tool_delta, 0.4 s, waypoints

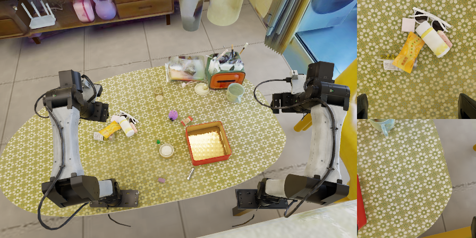R 385 671 430, 1 89 45, 100 -1 0, 98. L -322 710 422, 0 93 37, 99 4 -11, 80. Camera 977, -1 87 49, 100 1 0

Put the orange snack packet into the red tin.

L462483619504467556481
